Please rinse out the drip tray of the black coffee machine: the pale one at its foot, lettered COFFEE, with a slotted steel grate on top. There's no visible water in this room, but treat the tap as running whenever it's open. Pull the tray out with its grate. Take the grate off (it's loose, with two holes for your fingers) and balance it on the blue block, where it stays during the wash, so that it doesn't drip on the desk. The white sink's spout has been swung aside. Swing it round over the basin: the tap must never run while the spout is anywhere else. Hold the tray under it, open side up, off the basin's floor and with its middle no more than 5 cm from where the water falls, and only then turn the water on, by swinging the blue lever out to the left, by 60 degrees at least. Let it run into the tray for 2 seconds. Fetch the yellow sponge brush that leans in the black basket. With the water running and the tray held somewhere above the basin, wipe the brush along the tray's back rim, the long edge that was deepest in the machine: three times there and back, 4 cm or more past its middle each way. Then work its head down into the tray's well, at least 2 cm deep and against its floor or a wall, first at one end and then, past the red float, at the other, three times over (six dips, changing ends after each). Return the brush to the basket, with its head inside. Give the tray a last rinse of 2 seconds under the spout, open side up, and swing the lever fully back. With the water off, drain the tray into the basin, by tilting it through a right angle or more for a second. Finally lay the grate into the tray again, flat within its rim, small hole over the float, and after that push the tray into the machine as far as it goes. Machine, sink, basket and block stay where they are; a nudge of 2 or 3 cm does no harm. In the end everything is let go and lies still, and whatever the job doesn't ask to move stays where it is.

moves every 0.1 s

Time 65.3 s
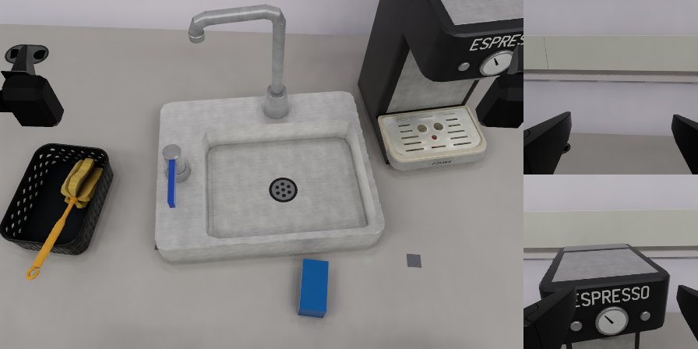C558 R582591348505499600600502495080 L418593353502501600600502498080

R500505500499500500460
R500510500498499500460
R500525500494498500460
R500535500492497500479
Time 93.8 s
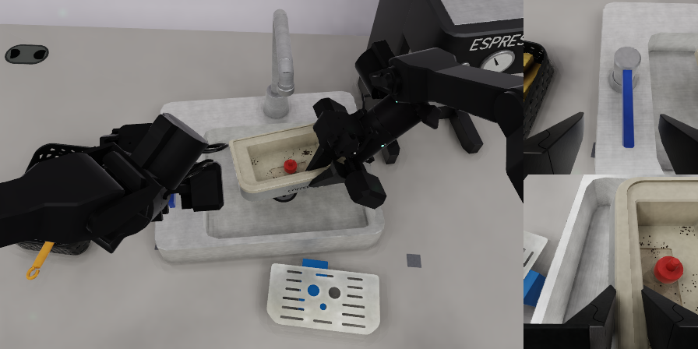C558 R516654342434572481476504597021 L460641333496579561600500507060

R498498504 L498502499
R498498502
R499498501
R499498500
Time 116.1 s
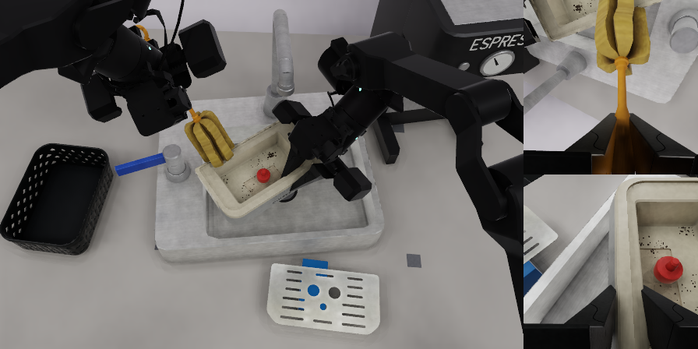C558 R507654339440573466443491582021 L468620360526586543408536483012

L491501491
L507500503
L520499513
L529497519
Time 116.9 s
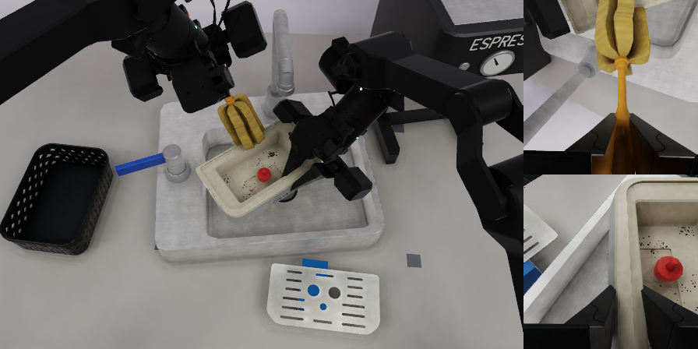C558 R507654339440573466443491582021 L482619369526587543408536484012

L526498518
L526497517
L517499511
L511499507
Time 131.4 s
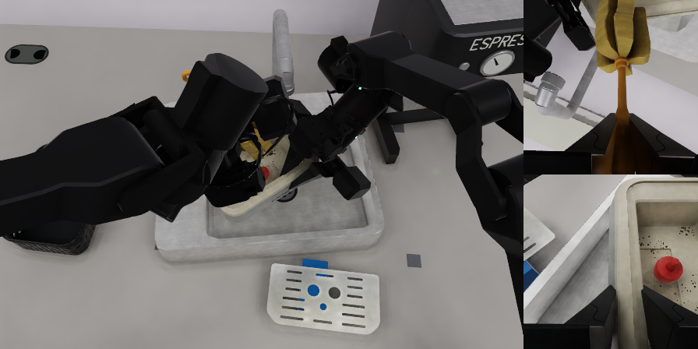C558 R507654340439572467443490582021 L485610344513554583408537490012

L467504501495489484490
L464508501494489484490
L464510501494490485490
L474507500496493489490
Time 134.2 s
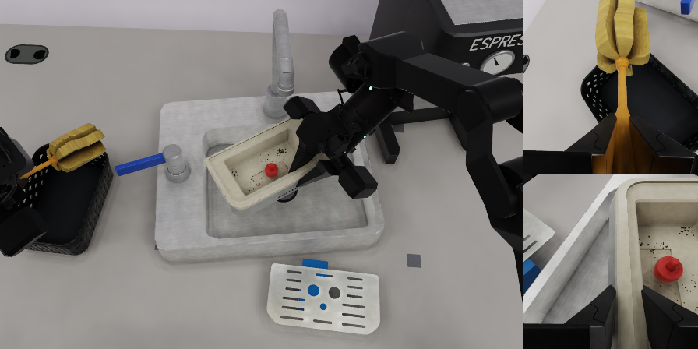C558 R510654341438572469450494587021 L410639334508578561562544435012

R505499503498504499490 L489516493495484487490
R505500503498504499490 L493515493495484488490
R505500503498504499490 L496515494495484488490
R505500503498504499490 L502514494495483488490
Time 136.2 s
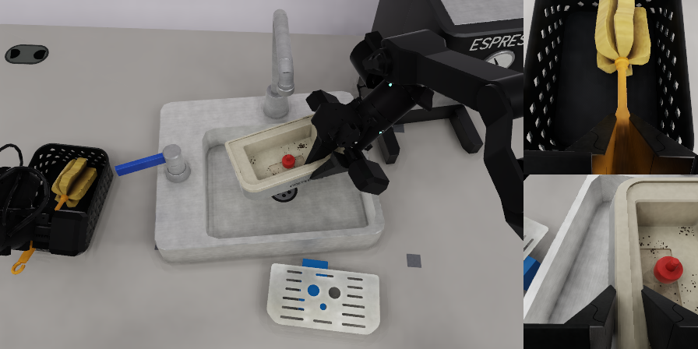C558 R516654344436573474465503594021 L412664328507586550599500486012

R501500501499501500490 L500503500
L500502501
hold
hold
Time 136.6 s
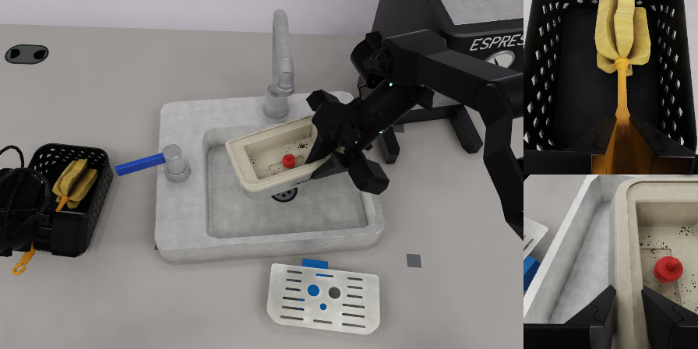C558 R516654345436573474465503594021 L412665328507586550599500486012

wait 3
L500500500500500500519
L500500499500500500519
L500500499500500500516
hold
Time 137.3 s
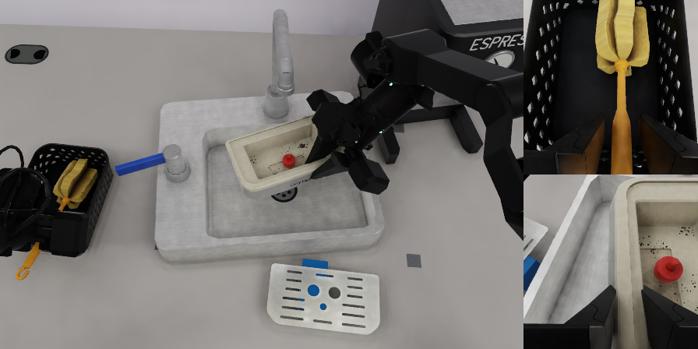C558 R516654345436573474465503594021 L412665328507586550599500486030

hold
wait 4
L500496499
L500492498
L500484496
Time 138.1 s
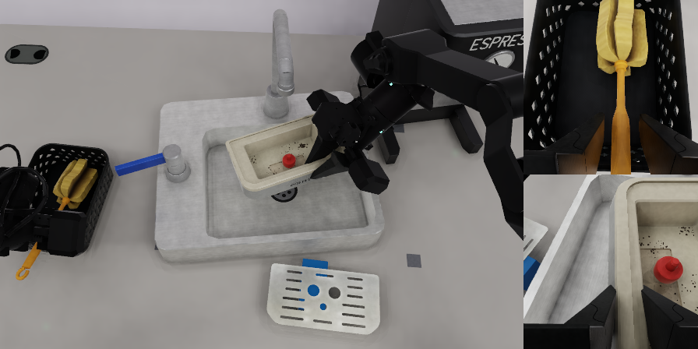C558 R516654345436573474466503594021 L412662328507586550599500487030

L500478495
L503473499500502500500
L507471505501504500500
L515472518503507500500
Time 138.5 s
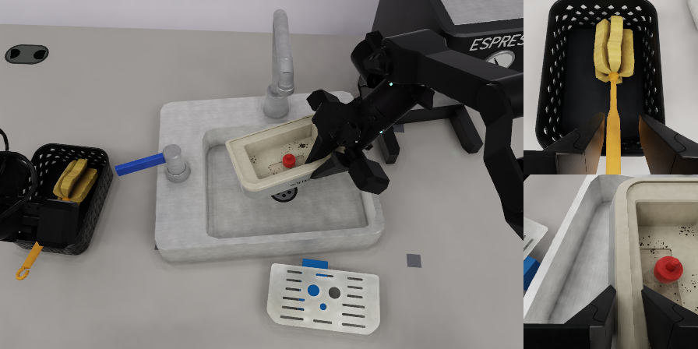C558 R516654345436573474466503594021 L414652328509586550599500483030

L521475527504510499500
L524481530503510499500
L523486529503509499500
L523490528503509500500
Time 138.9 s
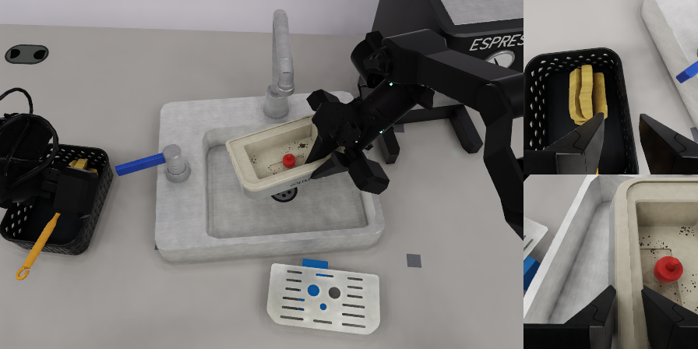C558 R516654345436573474466503594021 L423645339517583552595499470030

L513494517502505500500
L515494517502505500500
L520495522502506499500
L524494525502507499500
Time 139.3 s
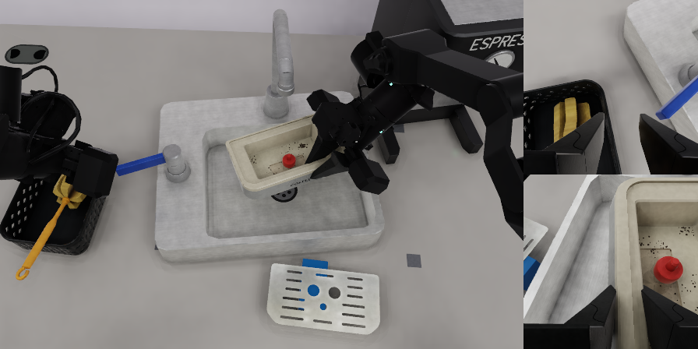C558 R516654345436573474466503594021 L431643347522582553592499462030

L515496517501505499500
L513497514501504500500
L512498513501504500500
L512498512501504500500
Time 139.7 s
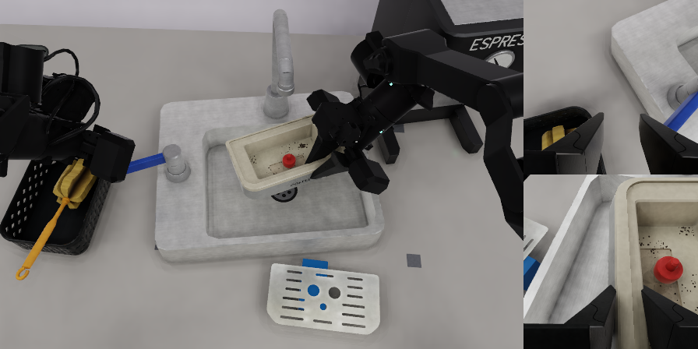C558 R516654345436573474466503594021 L437642353526581552590499456030

L509497511501503499500
L508497509
L506498507501502500500
L504499505
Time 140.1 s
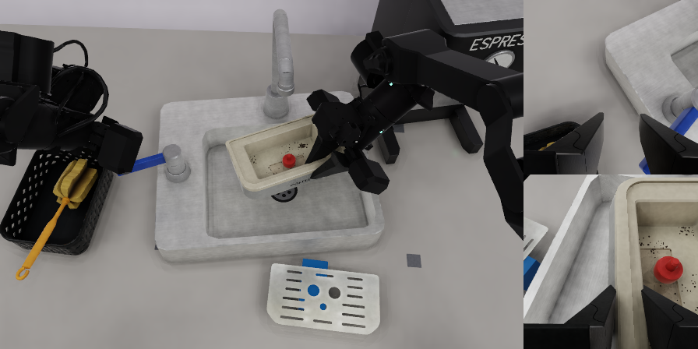C558 R516654345436573474466503594021 L440641356528580552589499454030

L504499505
L505498505501501500500
L504499505
L503500504500501500500
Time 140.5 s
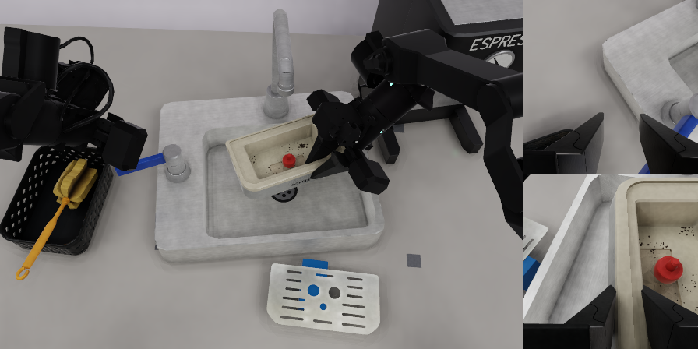C558 R516654345436573474466503594021 L441641358529580553588500452030

L502500502
L501500501
hold
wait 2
L499505502
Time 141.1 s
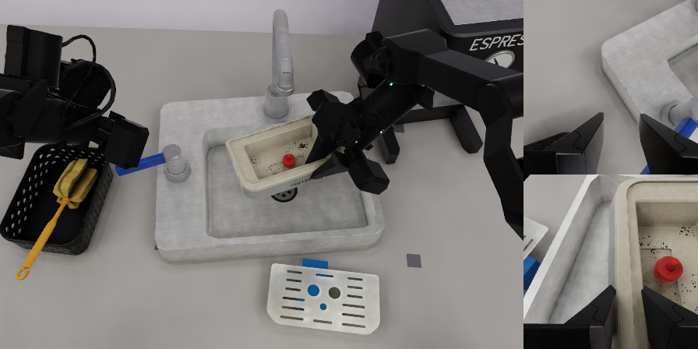C558 R516654345436573474466503594021 L442641358529580552588499452030

L500509503
L500518504
L500524505
L501522499500498500500
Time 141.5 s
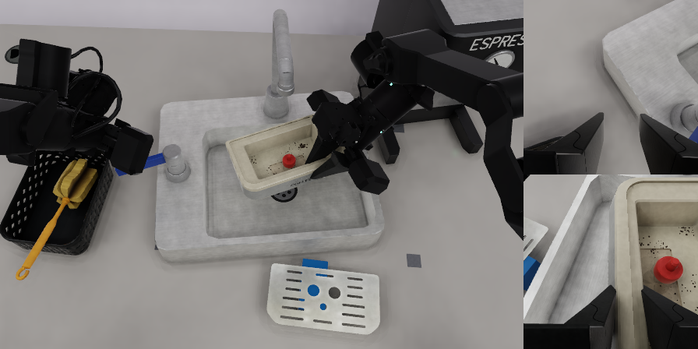C558 R516654345436573474466503594021 L442648359529580552588499452030

L503516493501496500500
L505509483500492500500
L506503477500488500500
L509501475500484500500
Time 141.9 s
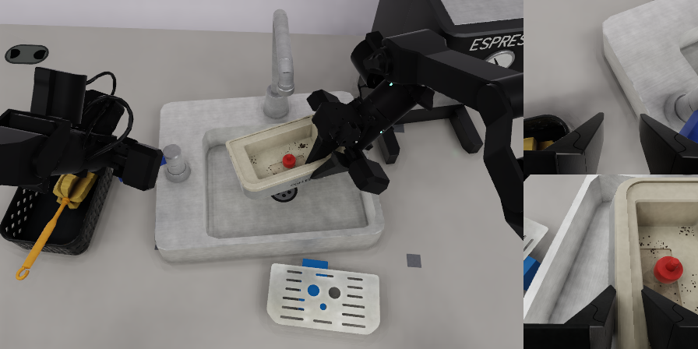C558 R516654345436573474466503594021 L443651353522579557593500464030

L512503474499481500500
L515503477499480500500
L517502480500479500500
L520501484500481500500
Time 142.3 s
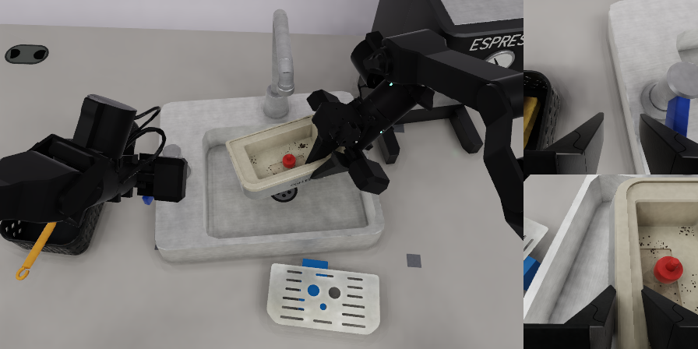C558 R516654345436573474466503594021 L450651345505579561600500491030

L520501487500482500500
L516501492499487500500
L513501495500491500500
L505500498500496500500
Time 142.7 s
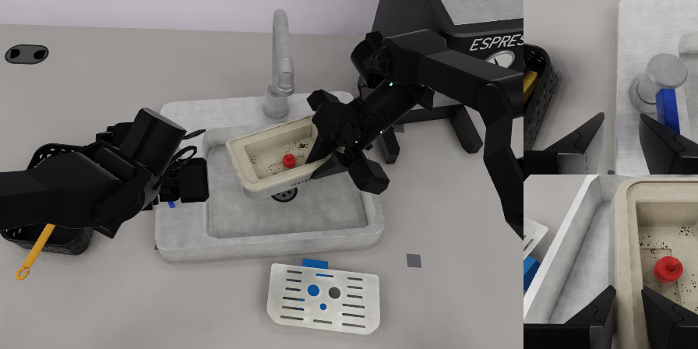C558 R516654345436573474466503594021 L454651342493579561600502509029

L502499499
L496494497
L490488495
L486475491
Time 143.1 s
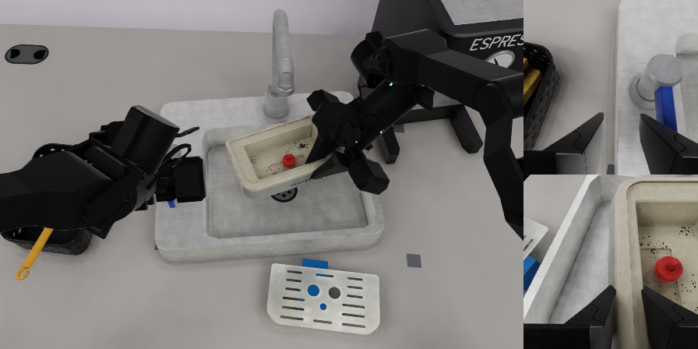C558 R516654345436573474466503594021 L452648340495580560600500508030

L484466487
L490469488
L494477491
L498489496
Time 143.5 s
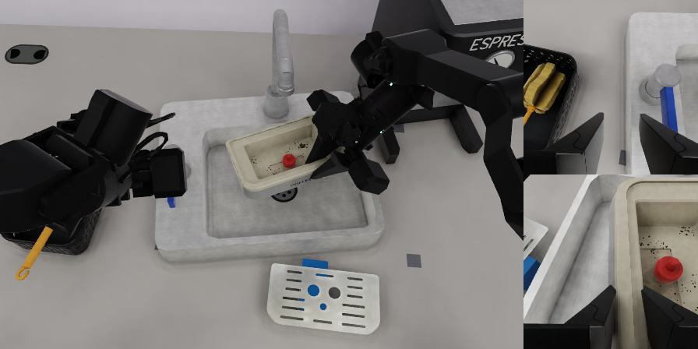C558 R516654345436573474466503594021 L449637336495580560600500508030

L500496499
hold
hold
R500500499502500499490
R501499499504500498490
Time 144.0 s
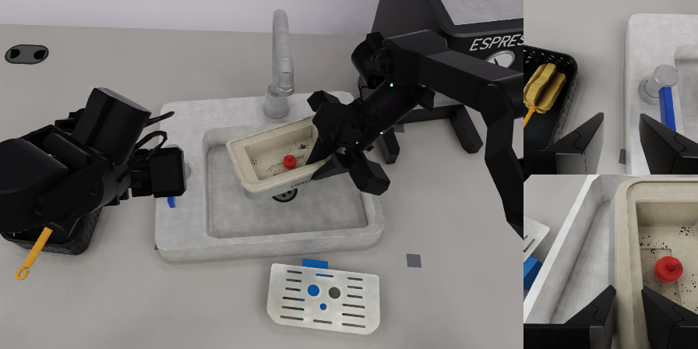C558 R517654344437573475466503594021 L449637336495580560600500507030

R501497497508500496490
R501495497512500495490
R502494496516500494490
R502492496518500493490
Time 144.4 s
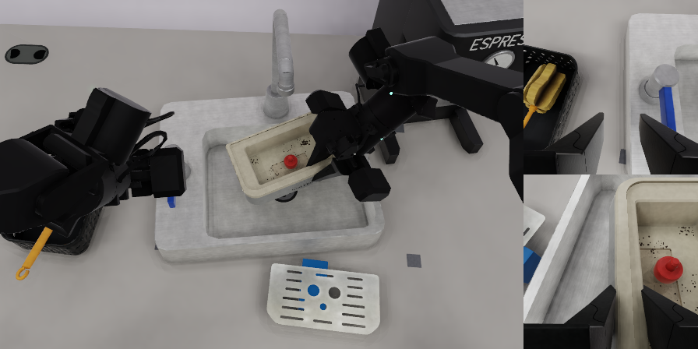C558 R517652343443581488465489593021 L449637336495580560600500507030

R502492496519500493490
R502491496519500493490
R503489497519500492490
R503489496518500492490
